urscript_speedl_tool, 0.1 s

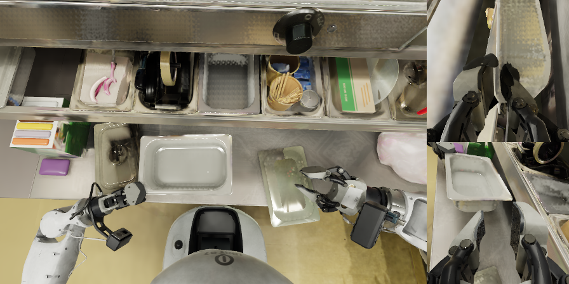R 188 451 37, -94 10 33, 27 -40 88, 28. L -196 601 17, 93 -16 32, 13 99 10, 3. Camera 762, 0 97 26, 100 0 0

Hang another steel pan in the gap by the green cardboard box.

speedl(in_tool([0.000, 0.000, 0.000, 0.00, 0.00, 0.00]), a=5) # right
rq_move(197) # right
speedl(in_tool([-0.049, -0.197, -0.093, 0.35, -0.23, 0.07]), a=5) # left
rq_move(255) # left
